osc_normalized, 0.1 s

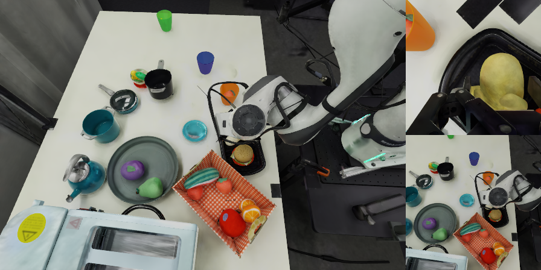R 422 -47 60, -13 -45 -89, -71 66 -24, 72. Camera 551 340 746, 2 -45 -89, -100 -5 0

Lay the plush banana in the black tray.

[0.003, -0.001, 0.001, 0.001, -0.005, 0.000, -0.82]
